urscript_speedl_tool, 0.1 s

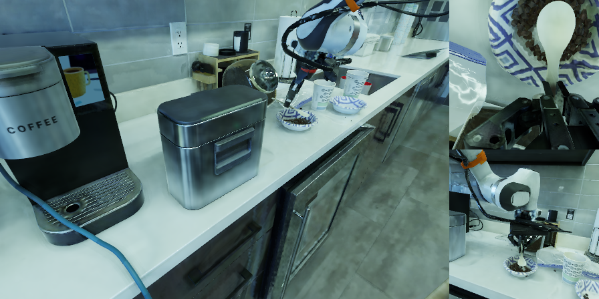R 235 319 814, -23 96 16, -42 5 -91, 11. Camera 401, 1 54 84, 100 -2 0

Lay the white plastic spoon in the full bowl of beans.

speedl(in_tool([0.012, 0.000, 0.056, 0.00, 0.00, 0.00]), a=5)
rq_move(255)
